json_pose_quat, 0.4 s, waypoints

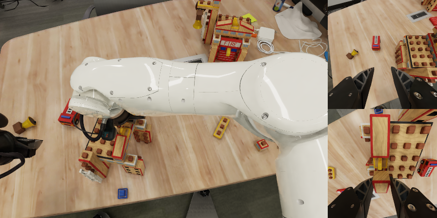R 489 -6 196, 24 -10 -97, 41 91 0, 31. L 457 255 223, 46 -21 -86, -41 -91 0, 41. Camera 171 -46 744, 50 -12 -86, -24 -97 0
{"right": {"position": [0.489, -0.006, 0.196], "rotation": [0.127, 0.210, 0.969, -0.026], "gripper": 0.031}, "left": {"position": [0.457, 0.255, 0.223], "rotation": [0.057, 0.943, -0.203, 0.259], "gripper": 0.041}}

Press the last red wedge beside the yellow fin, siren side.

{"right": {"position": [0.486, -0.008, 0.194], "rotation": [0.128, 0.212, 0.969, -0.026], "gripper": 0.000}, "left": {"rotation": [0.057, 0.942, -0.204, 0.260], "gripper": 0.042}}
